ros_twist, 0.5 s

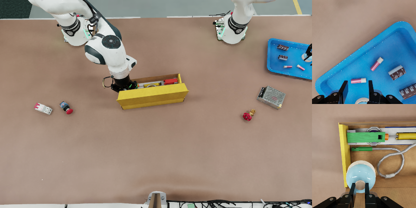R 473 -147 129, 16 3 -99, -14 99 0, 19. L 280 888 133, -6 4 -100, -75 -66 2, 40. Camera 875 20 1044, -35 -1 -94, 0 100 -1

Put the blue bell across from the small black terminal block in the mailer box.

right_twist: {linear: {x: 0.000, y: 0.000, z: 0.000}, angular: {x: 0.00, y: 0.00, z: 0.00}}
right_gripper: {position: 0.000}
left_twist: {linear: {x: -0.168, y: 0.140, z: 0.006}, angular: {x: 0.06, y: 0.04, z: 0.60}}
left_gripper: {position: 0.040}
